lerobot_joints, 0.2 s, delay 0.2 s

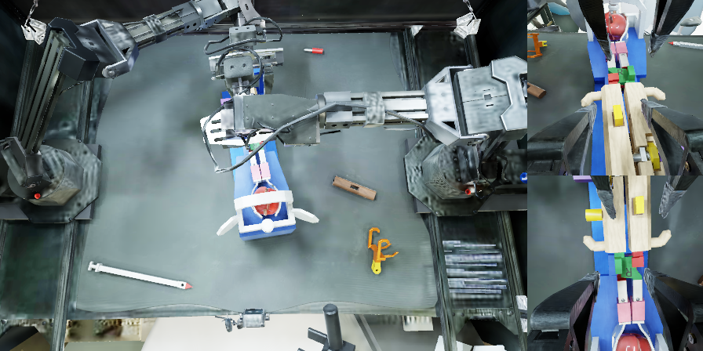R joints 0 22 -21 -15 86 84, 47 5 183, 27 2 -96, 14 -99 2, 42. L joints 36 48 -35 -63 110 112, 117 -4 160, -94 -11 -33, -12 99 0, 44. Camera -198 -18 812, 25 -1 -97, -2 -100 1
{"right_j1.pos": -0.2, "right_j2.pos": 22.2, "right_j3.pos": -20.6, "right_j4.pos": -15.4, "right_j5.pos": 86.4, "right_j6.pos": 83.5, "right_grip.pos": 70, "left_j1.pos": 35.7, "left_j2.pos": 48.0, "left_j3.pos": -34.6, "left_j4.pos": -62.7, "left_j5.pos": 110.5, "left_j6.pos": 112.3, "left_grip.pos": 73}

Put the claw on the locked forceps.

{"right_j1.pos": 5.1, "right_j2.pos": 13.2, "right_j3.pos": -19.0, "right_j4.pos": -16.0, "right_j5.pos": 94.6, "right_j6.pos": 87.6, "right_grip.pos": 73, "left_j1.pos": 36.9, "left_j2.pos": 49.8, "left_j3.pos": -39.4, "left_j4.pos": -63.9, "left_j5.pos": 112.8, "left_j6.pos": 109.6, "left_grip.pos": 74}
